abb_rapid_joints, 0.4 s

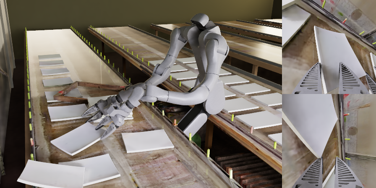R joints -42 7 -41 -60 -71 -53 22, 742 -75 70, 84 -20 -50, 48 -12 87, 39. L joints 49 18 12 -86 -80 47 42, 696 144 66, 66 -24 -71, 22 -85 48, 61. Camera 998 1694 875, -32 -88 -34, -94 34 0
T_ROB_R: MoveAbsJ [-42.4,7.1,-41.5,-59.8,-70.5,-53.0,21.8], vmax, fine, tool0;
T_ROB_R: g_MoveTo 39.4;
T_ROB_L: MoveAbsJ [49.4,17.8,11.7,-86.5,-80.3,46.6,42.1], vmax, fine, tool0;
T_ROB_L: g_MoveTo 61.2;

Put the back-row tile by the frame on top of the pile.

T_ROB_R: MoveAbsJ [-42.5,6.7,-41.9,-60.5,-70.5,-52.9,22.6], vmax, fine, tool0;
T_ROB_R: g_MoveTo 39.8;
T_ROB_L: MoveAbsJ [49.5,17.4,11.5,-86.9,-81.0,46.9,42.1], vmax, fine, tool0;
T_ROB_L: g_MoveTo 60.3;
